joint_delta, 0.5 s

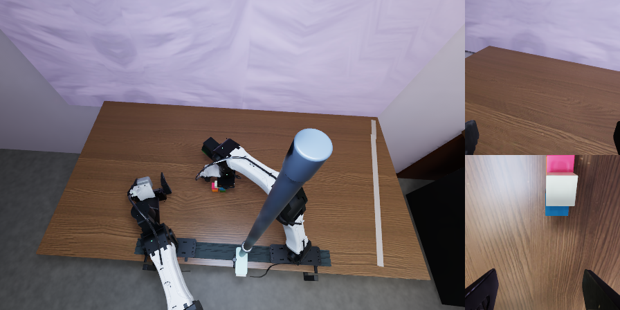R joints 48 117 102 -76 0 -42, 256 42 144, -1 -1 -100, 100 1 -1, 56. L joints 30 4 4 -8 14 -1, 223 336 206, 95 29 -11, 29 -95 7, 96. Camera -100 18 1009, 49 1 -87, 5 -100 2

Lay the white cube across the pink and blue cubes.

R499493497498500496501 L500500500500500500501
